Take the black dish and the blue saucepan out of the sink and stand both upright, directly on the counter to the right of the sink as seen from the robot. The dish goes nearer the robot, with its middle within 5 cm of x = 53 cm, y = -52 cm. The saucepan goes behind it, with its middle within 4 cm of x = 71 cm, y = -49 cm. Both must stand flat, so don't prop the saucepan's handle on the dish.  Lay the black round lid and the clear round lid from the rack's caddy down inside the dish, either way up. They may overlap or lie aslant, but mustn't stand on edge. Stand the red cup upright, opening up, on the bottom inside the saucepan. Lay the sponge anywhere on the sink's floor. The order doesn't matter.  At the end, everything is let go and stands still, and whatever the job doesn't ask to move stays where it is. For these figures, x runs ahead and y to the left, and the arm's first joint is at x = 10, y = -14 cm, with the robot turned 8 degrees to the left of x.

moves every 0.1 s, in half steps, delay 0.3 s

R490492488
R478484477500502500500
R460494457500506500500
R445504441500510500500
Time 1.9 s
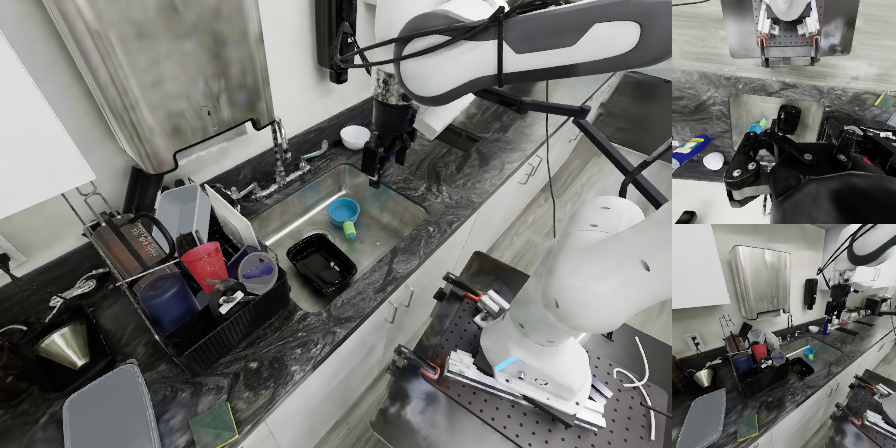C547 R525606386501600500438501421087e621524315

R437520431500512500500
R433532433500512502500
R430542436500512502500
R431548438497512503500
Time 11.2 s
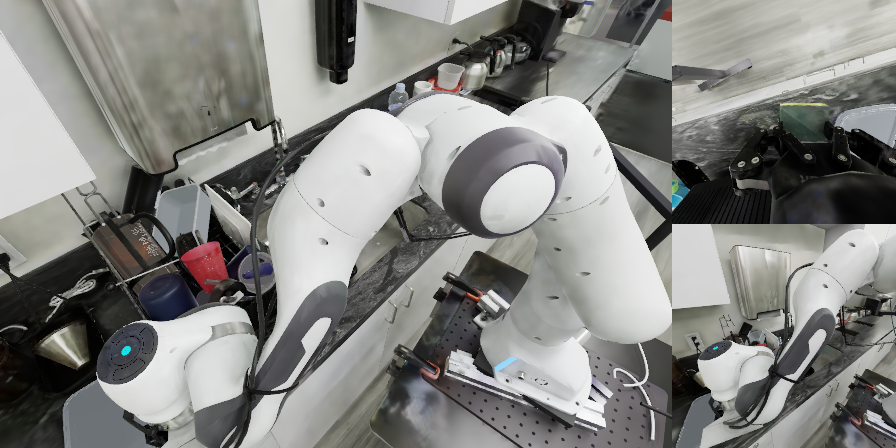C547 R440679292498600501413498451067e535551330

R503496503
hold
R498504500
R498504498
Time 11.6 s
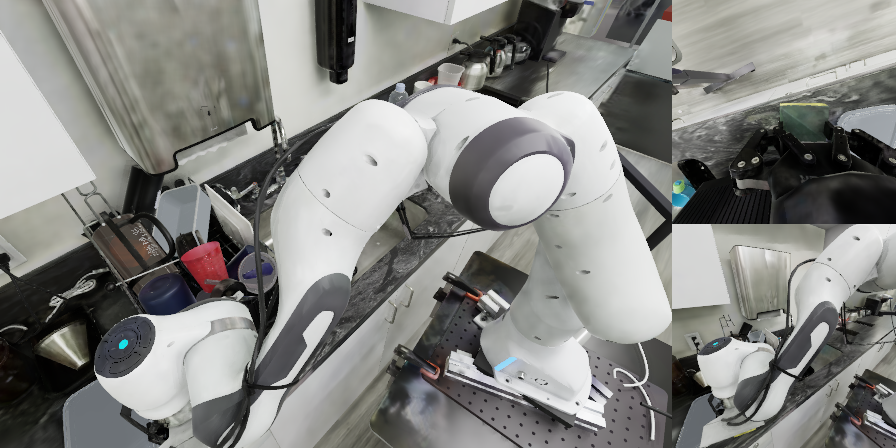C547 R442677292500600500412500452067e536550331

R497502497
R497502497
R496502499
R496502499
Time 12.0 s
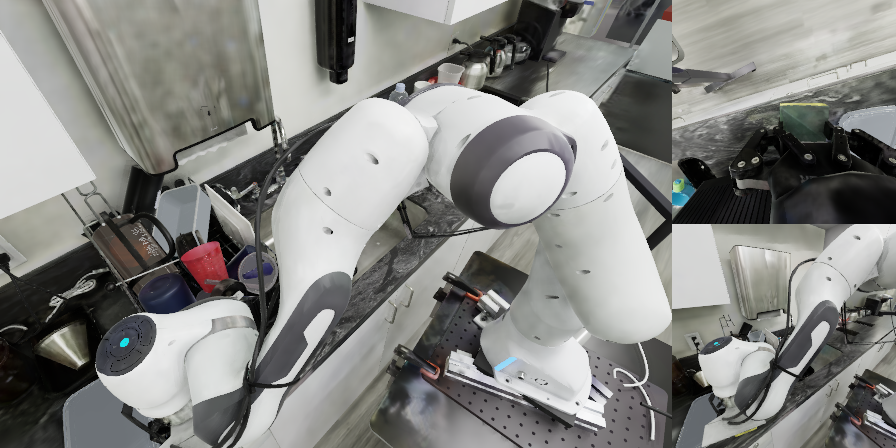C547 R442677292500600500413500451067e537549331

R496502499
R496502499
R512496511
R530488523
R550484541
R564478556499498504490
R571476568499496506490
R576476573498494508490
R578480574498494508490
R578482574498496508490
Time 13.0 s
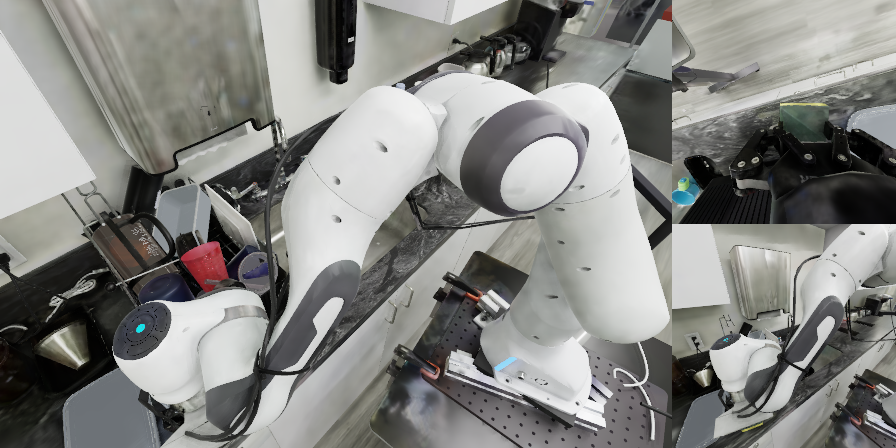C547 R447676297501600500413501451067e540546333

R577482572499496506490
R575484571499496506490
R571482570498496508490
R569484570498496508490
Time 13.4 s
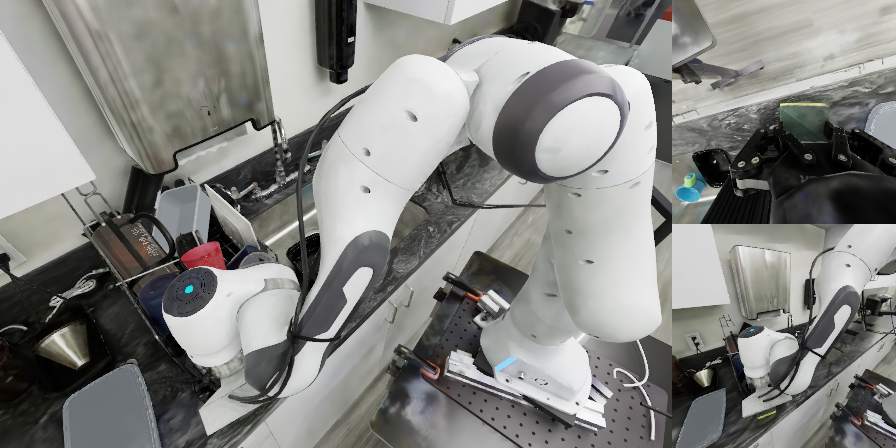C547 R457675309500600499414500449067e547538337

R569484572498496508490
R569484572498496508490
R567484571500496508490
R567484571500494508490
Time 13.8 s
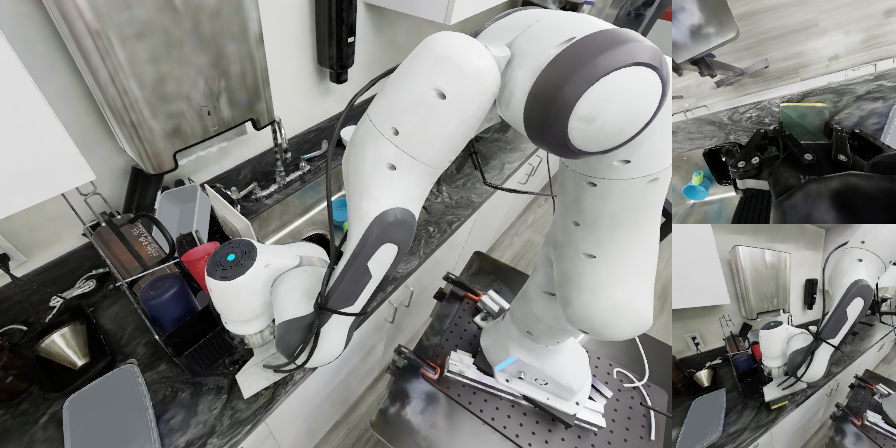C547 R467675320500600497415499447067e555533340

R565484571500494508490
R562484573500496510490
R559484576502496511490
R557486578502496511490
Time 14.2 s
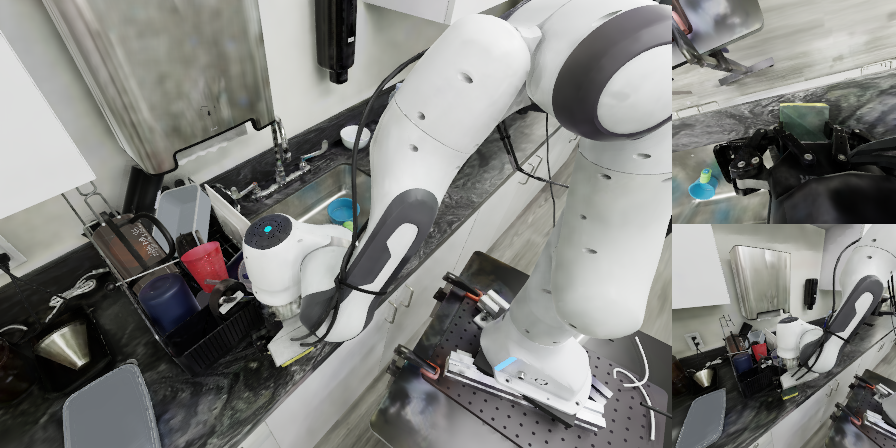C547 R477674331500600496416497445067e562529341

R555486577502494509490
R553488577502494509490
R549490578502494509490
R546492581502494509490
